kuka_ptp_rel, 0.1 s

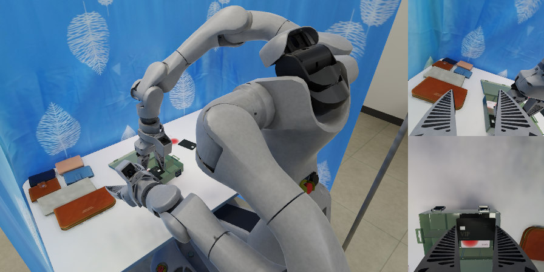R joints 40 12 -125 -81 14 12 54, 403 165 69, 10 2 -99, -13 99 1, 79. L joints 143 2 -23 -162 -41 24 3, 350 298 159, 92 0 -40, 13 -95 29, 94. Camera -309 504 756, 63 -53 -56, -64 -77 0

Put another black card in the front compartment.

R: PTP_REL {A1 -0.13, A2 -0.02, A3 0.00, A4 0.06, A5 -0.09, A6 -0.05, A7 0.02}
R: GRIP(76.4)
L: GRIP(95.0)
